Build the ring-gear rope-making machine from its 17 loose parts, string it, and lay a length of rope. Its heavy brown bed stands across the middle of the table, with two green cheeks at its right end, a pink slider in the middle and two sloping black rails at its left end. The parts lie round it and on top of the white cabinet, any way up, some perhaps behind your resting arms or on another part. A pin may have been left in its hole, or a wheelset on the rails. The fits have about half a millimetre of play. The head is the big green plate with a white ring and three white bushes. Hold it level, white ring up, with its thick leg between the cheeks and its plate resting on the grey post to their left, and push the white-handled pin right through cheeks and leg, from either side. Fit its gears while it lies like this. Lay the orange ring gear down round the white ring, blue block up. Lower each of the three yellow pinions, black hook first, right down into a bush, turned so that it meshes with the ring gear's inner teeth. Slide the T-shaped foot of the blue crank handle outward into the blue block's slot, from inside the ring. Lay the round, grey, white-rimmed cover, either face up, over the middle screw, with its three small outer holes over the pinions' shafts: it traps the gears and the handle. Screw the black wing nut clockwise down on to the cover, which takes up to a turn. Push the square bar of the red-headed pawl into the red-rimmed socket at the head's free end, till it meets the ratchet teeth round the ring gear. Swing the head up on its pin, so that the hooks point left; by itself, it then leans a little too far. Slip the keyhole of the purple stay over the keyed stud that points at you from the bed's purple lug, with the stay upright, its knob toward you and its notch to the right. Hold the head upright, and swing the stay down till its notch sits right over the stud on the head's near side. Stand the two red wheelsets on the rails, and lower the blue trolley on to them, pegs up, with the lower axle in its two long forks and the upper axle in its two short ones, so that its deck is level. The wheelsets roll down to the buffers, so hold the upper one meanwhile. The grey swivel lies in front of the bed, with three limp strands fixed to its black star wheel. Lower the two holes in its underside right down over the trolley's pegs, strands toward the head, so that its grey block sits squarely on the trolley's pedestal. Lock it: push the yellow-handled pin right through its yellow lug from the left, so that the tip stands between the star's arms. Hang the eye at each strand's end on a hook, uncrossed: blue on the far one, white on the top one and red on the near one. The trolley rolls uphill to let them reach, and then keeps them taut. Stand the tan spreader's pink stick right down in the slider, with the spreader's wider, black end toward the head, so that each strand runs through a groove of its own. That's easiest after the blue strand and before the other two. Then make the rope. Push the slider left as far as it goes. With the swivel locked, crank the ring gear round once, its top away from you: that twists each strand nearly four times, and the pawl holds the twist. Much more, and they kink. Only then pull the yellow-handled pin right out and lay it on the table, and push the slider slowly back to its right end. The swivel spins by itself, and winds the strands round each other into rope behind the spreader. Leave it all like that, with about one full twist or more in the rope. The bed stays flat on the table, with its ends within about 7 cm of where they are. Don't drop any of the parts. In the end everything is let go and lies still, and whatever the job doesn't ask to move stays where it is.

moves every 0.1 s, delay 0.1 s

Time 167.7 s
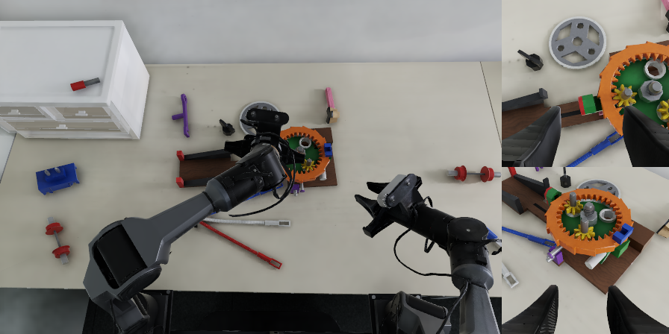C569 R553705315442558557571502571034 L498697341500581558599509486043

L470507504496504506500
L464510505495505508500
L473507504496504505500
L474507503495504505500
L471509502494504506500
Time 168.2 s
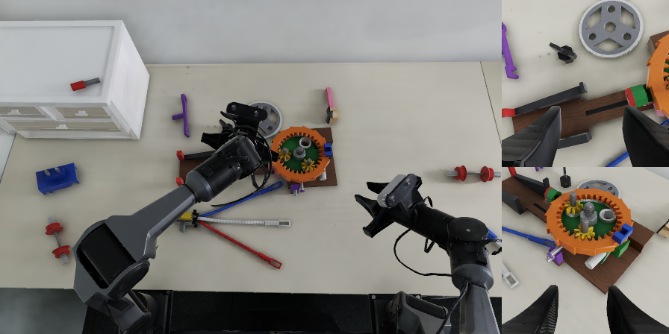C569 R553705315442558557571502571034 L484701344494585553596519481043

L465512501493505508500
L473509501495503506500
L473510499495503505500
L470512498494503505500
L465515497492504507500
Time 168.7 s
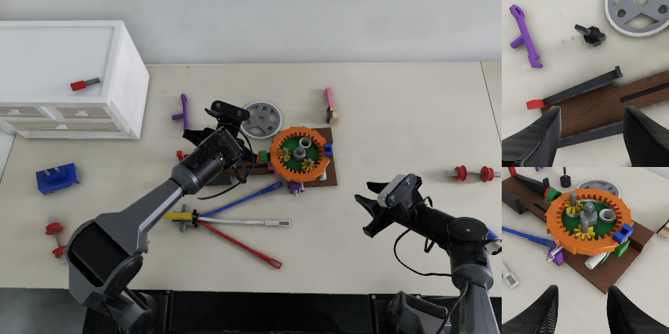C569 R553705315442558557571502571034 L471706344487588546593527475043

L474510498494503505500
L475510496494503504500
L471512494493503504500
L466516492491504506500
L475511494493503504500
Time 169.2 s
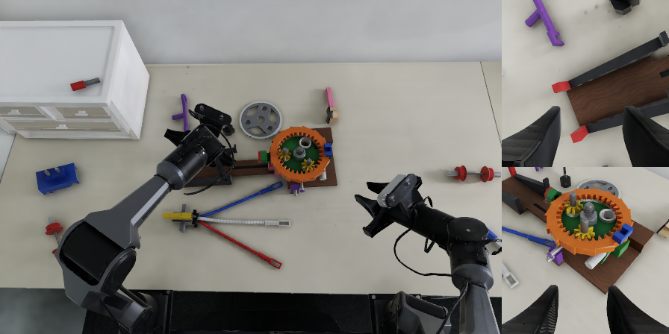C569 R553705315442558557571502571034 L458712343480590538589533468043

L475511492493503503500
L472512490492503503500
L467515487490504504500
L476511491493503503500
L477511489492504502500
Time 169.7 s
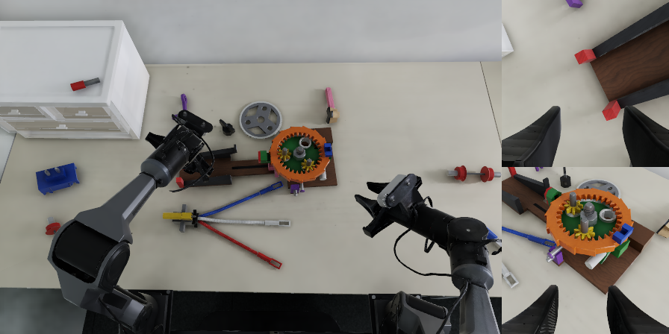C569 R553705315442558557571502571034 L444717340474593527585536461043

L474512486491503502500
L468515482489504502500
L477511486492503501500
L478510484492503501500
L476511482491504500500
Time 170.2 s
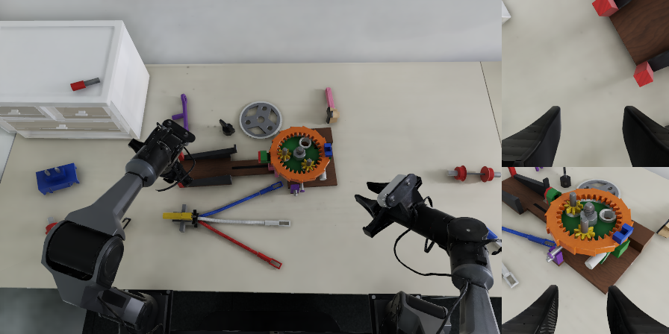C569 R553705315442558557571502571034 L432723334470594516581534453043

L472514478489505500500
L480511483492503500500
L482510481491503499500
L480511477490503498500
L475513472488504498500
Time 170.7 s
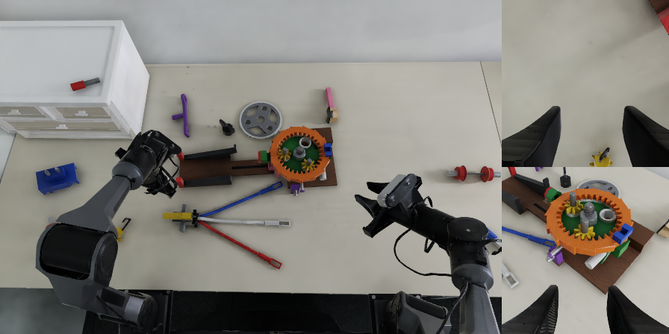C569 R553705315442558557571502571034 L422727327469595505578529445043

L482510478491503498500
L484510477491503497500
L484510473490504496500
L482512469489504496500
L487509475492503497500
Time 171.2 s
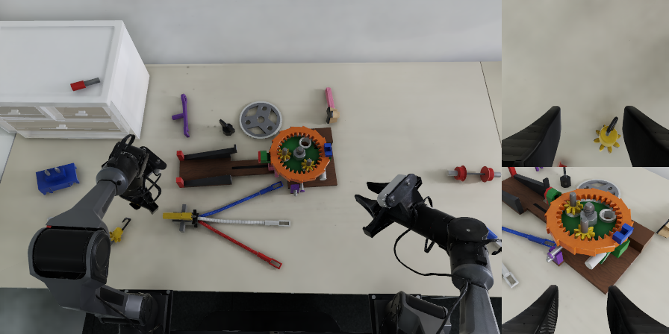C569 R553705315442558557571502571034 L412732317470595492576519438043

L491508478493503496500
L493506480494502496500
L494506481494502496500
L496505483495502496500
L498504486496501496500
